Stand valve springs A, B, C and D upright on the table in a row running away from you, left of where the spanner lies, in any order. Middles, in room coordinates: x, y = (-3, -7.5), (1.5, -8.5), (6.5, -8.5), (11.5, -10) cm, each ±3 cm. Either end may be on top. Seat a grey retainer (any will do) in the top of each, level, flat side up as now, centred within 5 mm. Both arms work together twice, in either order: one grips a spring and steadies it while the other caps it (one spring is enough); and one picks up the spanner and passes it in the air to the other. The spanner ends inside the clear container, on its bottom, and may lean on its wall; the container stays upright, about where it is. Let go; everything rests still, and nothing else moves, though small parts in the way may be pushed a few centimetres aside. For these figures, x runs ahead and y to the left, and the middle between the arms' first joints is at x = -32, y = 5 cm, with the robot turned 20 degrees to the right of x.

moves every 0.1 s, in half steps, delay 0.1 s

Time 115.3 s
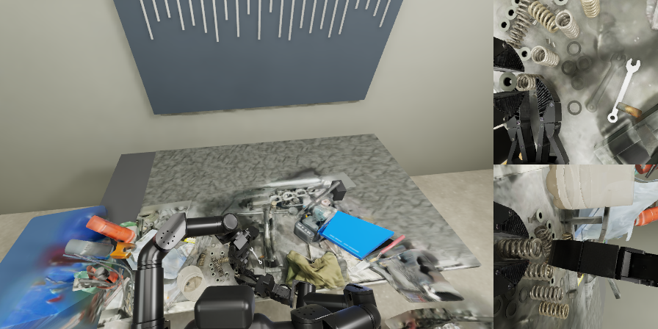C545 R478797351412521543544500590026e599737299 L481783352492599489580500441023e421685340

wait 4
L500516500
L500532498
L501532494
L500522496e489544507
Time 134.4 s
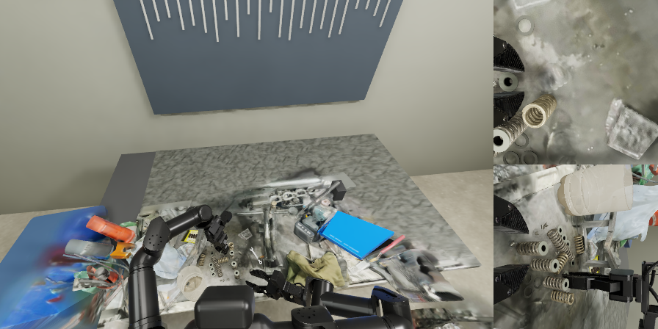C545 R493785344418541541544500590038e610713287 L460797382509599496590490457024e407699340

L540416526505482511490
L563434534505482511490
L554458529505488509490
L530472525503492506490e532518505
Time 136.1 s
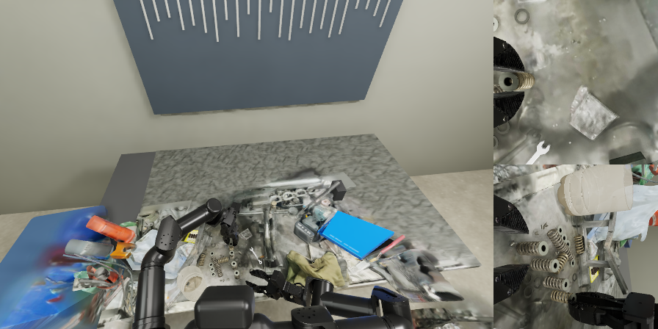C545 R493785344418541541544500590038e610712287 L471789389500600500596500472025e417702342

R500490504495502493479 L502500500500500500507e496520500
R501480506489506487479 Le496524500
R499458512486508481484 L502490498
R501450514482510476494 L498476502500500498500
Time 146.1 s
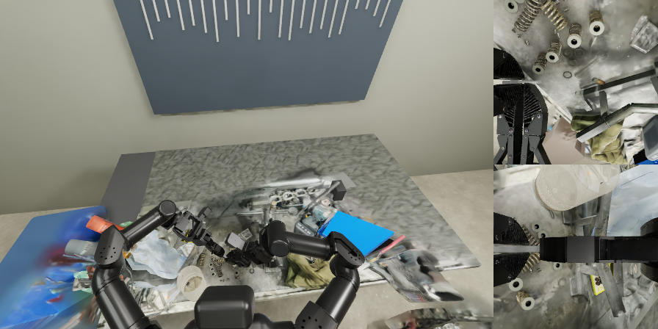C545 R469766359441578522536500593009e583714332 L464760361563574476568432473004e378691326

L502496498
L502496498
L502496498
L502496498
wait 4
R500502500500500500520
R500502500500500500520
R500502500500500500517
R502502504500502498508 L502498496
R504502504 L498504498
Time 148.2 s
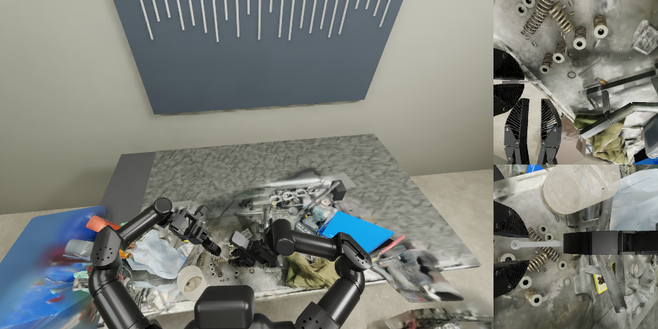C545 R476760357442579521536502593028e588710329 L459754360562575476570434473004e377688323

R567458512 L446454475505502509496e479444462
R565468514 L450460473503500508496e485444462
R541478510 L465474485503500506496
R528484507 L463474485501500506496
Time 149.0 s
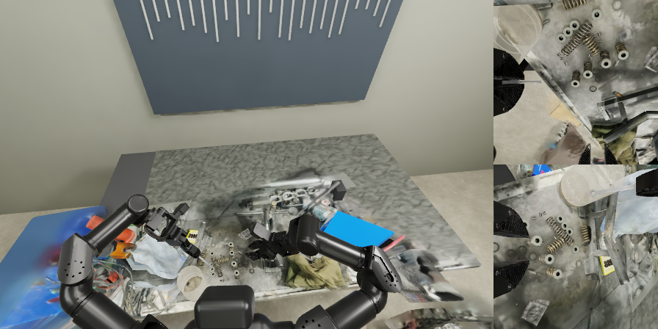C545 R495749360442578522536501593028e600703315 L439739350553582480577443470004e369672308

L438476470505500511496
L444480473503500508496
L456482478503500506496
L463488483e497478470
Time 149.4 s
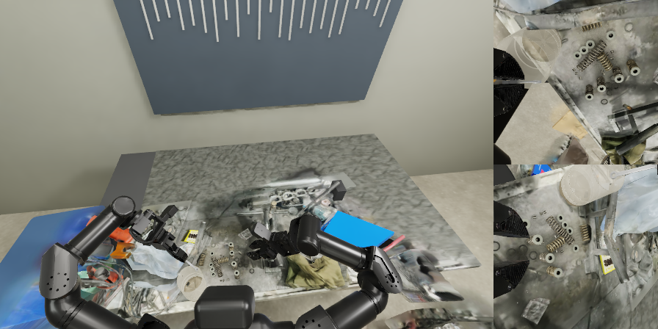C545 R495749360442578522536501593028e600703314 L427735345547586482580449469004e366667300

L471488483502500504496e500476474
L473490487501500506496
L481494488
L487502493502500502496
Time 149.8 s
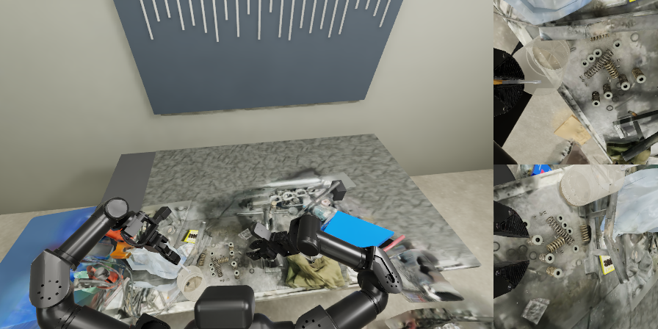C545 R495749360442578522536501593028e600703314 L421733342545588483582452468004e365665295

L489506493
L488508495
L488510495502500502496
L491510493502502504496e503488490
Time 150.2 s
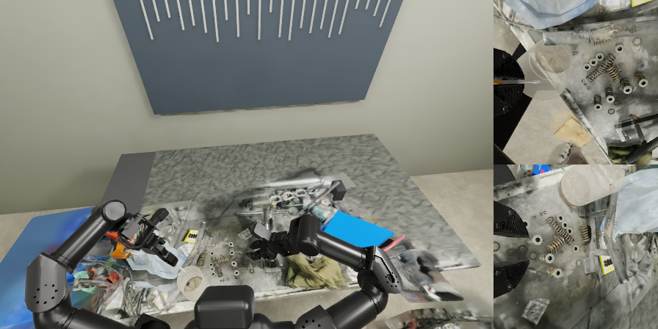C545 R495749360442578522536501593028e600703314 L419734341544588484582453468004e364665293

L494506497e507484493
hold
hold
hold
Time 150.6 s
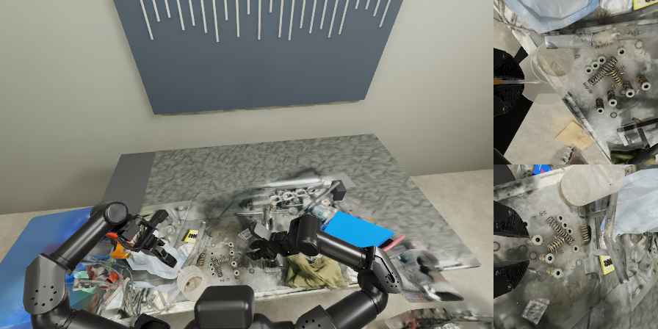C545 R495749360442578522536501593028e600703314 L418735340543589484583454467004e364663292

hold
L517522492503500510496
L532544485506500519496
L536556475506500523496
L534560479508500523496
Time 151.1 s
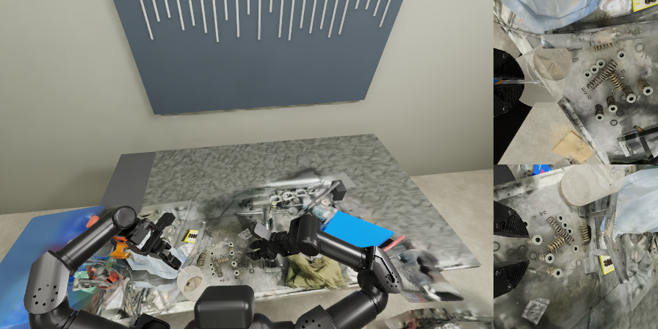C545 R495749360442578522536501593028e600703314 L422741339535593488586463466004e367658291

L532560477508500523496
L522538484503500514496e538464505
L515542485503502516496e543464512
L515558493508500523496
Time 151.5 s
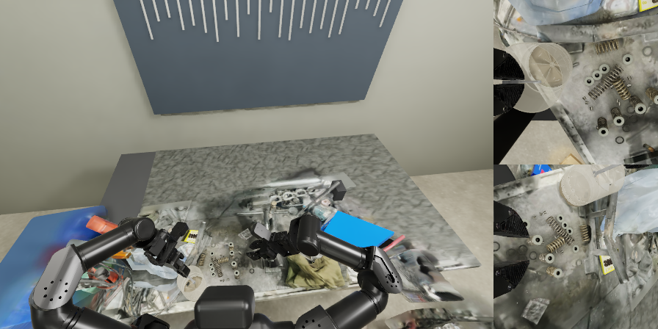C545 R495749360442578522536501593028e600703314 L428752336522597493591477465004e375651292

L522566482506502523496
L515568485506502523496
L509566487506502521496
L507558487503500516496
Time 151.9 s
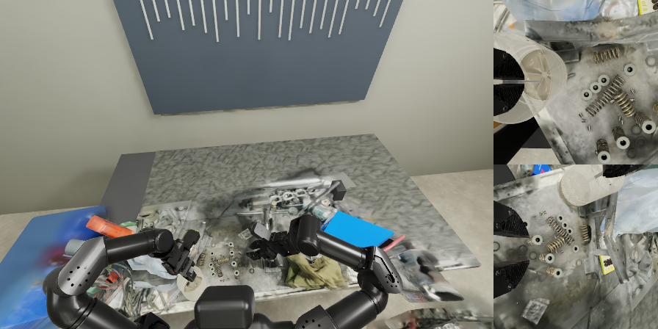C545 R495749360442578522536501593028e600703314 L431765336506600499593494464004e384646298

L505534490501500508496
L503528494
L500530498
L500530496
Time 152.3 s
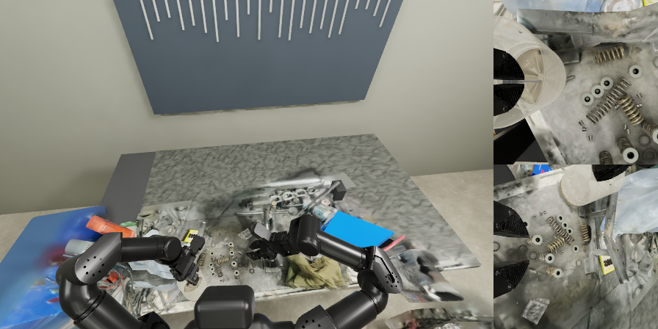C545 R495749360442578522536501593028e600703314 L432772335501600501593500464004e388647304

L498524498
L498520498
L498518496
L498516498
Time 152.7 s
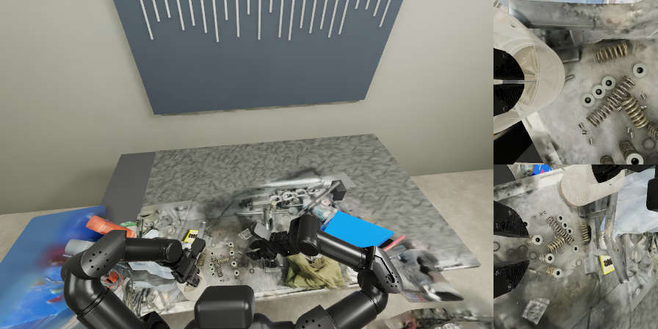C545 R495749360442578522536501593028e600703314 L432777335501600501593500464004e388649307

L498516498
L500516498
L500512498
L498506498
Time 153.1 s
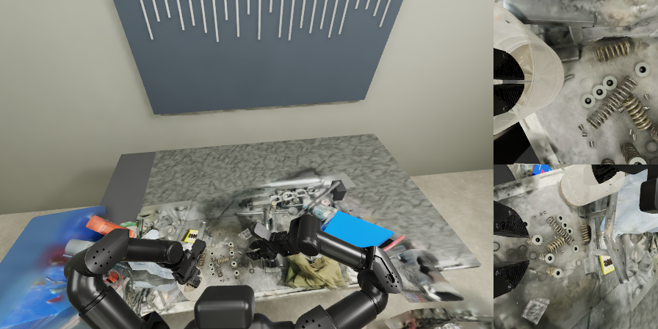C545 R495749360442578522536501593028e600703314 L432780334501600501593500464004e388651309

hold
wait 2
L500500500498500500514
L500500500498500500505
hold
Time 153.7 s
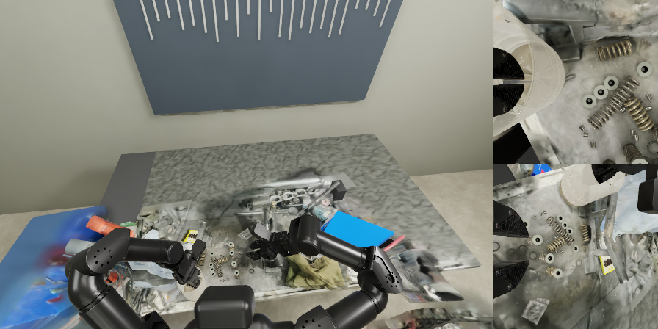C545 R495749360442578522536501593028e600703314 L432780334501600500593500464007e388651309

hold
L504500498497500492500
L506498497493500485500
L504496498494500481500
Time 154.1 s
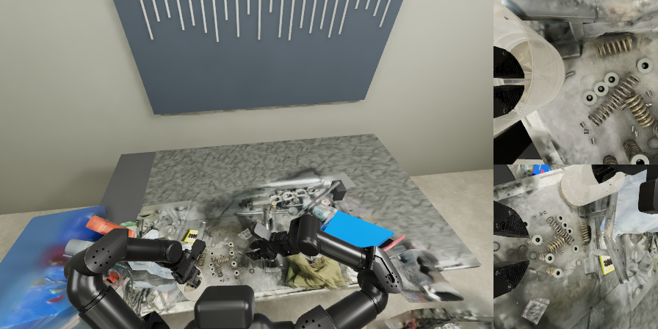C545 R495749360442578522536501593028e600703314 L433780334504600498593495463008e386652309

L506494501492500479500
L504490500492498479500
L504486502492498479500
L498470504494500481500
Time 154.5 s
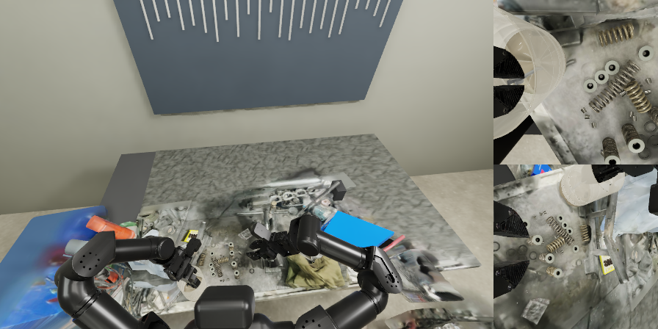C545 R495749360442578522536501593028e600703314 L435778333520598492591479464008e379655306

L491456509495500486500
L481432514497498490500
L470412519499498492500
L466400525501498490500
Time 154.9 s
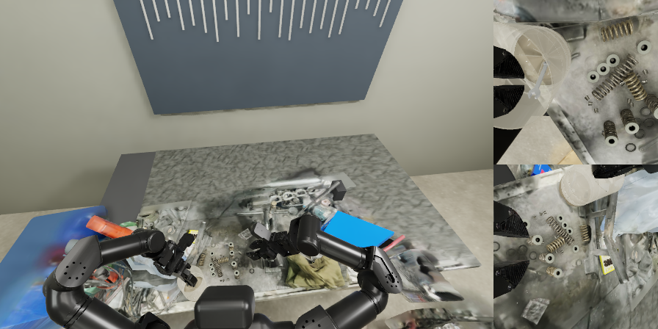C545 R495749360442578522536501593028e600703314 L432768333529595487588468465008e374655299

L462398525501498490500
L460398524501498494500
L459396526500500496500
L476436520
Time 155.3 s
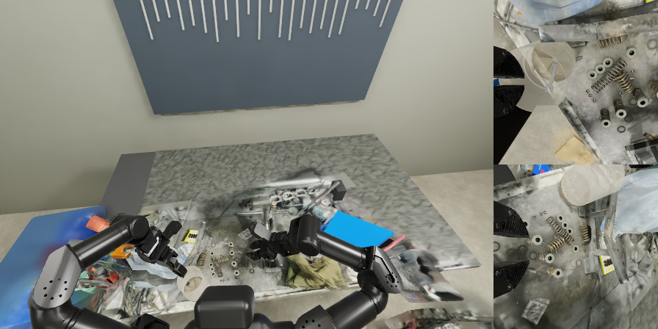C545 R495749360442578522536501593028e600703314 L424747336535593485586462466008e372653291

L493478513
hold
hold
hold
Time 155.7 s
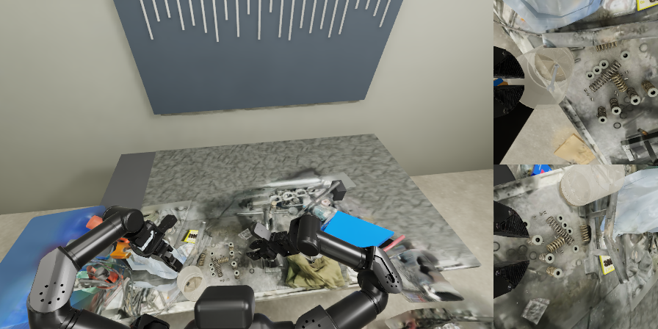C545 R495749360442578522536501593028e600703314 L422742338535593486586462466008e372652290

hold
hold
hold
hold
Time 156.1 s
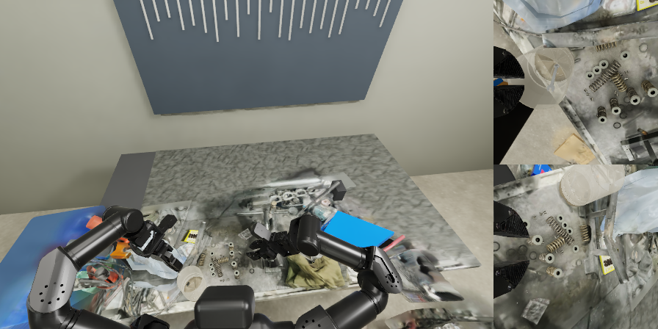C545 R495749360442578522536501593028e600703314 L422742338535593486586462466008e372652290

hold
hold
hold
hold
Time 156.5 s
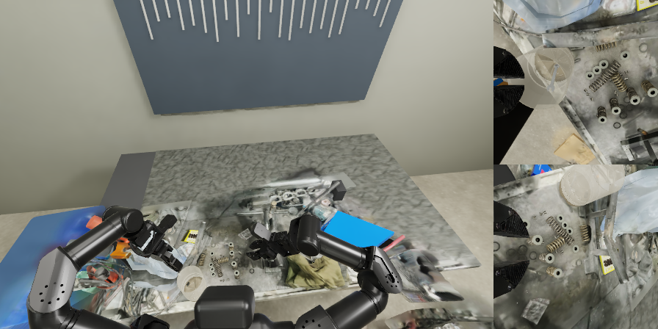C545 R495749360442578522536501593028e600703314 L422742338535593486586462466008e372652290

hold
hold
hold
hold
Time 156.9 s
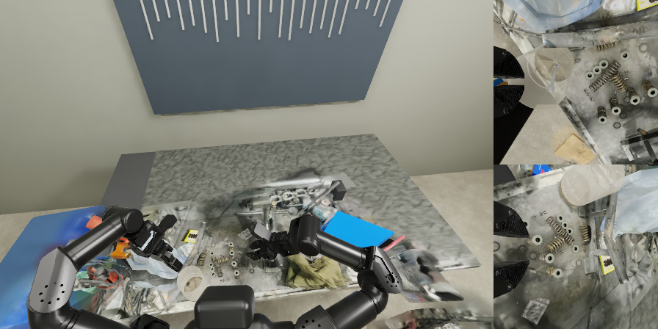C545 R495749360442578522536501593028e600703314 L422742338535593486586462466008e372652290

done
